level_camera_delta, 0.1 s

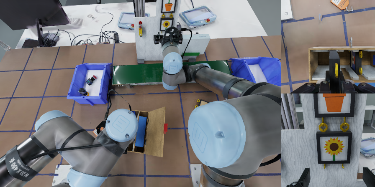R 117 532 613, 3 32 95, 100 0 -4, 87. L -98 611 60, -12 99 0, 14 1 99, 17. Camera 814, -5 91 41, 100 6 0

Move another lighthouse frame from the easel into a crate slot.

R500500500500500500501 L494524501498500490488
